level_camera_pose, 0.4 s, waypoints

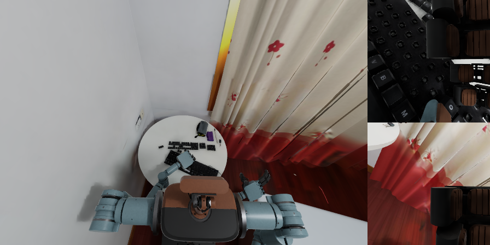R 487 1034 367, 1 62 78, -100 2 -1, 145, tips -79 -43 124, -125 -204 92, -101 -217 86, -14 -82 62, 6 -92 53. L 53 1148 519, -21 95 23, 52 -9 85, 17, tips -71 83 99, -70 110 106, -46 115 102, -12 82 61, 8 92 54. Camera 1176, 1 77 64, 100 -1 0
R622759342501562578400502499145t500500500i500500500m500500500r500500500l500500500 L513787380479595523552491585017t500500500i500500500m500500500r500500500l500500500

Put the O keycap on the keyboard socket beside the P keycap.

R622759342501562578400502499144 L513787380479595523552491585031t499497503i498505502m495514506
